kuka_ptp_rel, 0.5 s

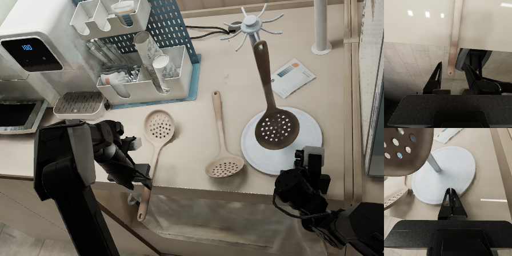R joints 53 159 -86 -37 -31 39, 435 91 23, 85 25 -46, 12 -95 -30, 0. L joints 25 137 -78 34 0 20, 327 483 46, -2 0 -100, 9 -100 0, 47. Camera -5 4 871, 50 36 -79, 22 -93 -29

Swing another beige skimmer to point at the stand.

L: PTP_REL {A1 -0.43, A2 3.37, A3 2.25, A4 -6.16, A5 0.03, A6 1.11}
L: GRIP(47.8)
